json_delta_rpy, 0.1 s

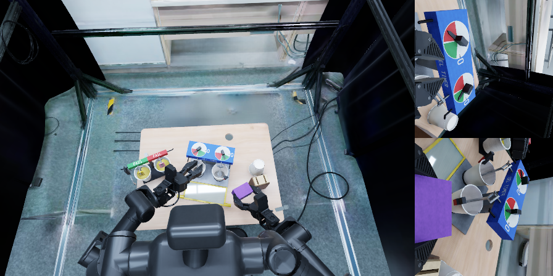R 277 -211 165, 69 40 -60, 45 -89 -8, 84. L 401 -3 229, 65 -62 -44, -60 -77 20, 28. Camera 9 -38 1379, 42 -1 -91, -5 -100 -1

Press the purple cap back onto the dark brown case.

{"right": {"position": {"x": 10.9, "y": -23.1, "z": 4.8}, "rotation": {"roll": -1.0, "pitch": -0.5, "yaw": -2.9}, "grip": 0.67}, "left": {"position": {"x": 18.2, "y": 0.3, "z": 2.4}, "rotation": {"roll": 2.3, "pitch": -1.0, "yaw": -4.7}, "grip": 0.31}}
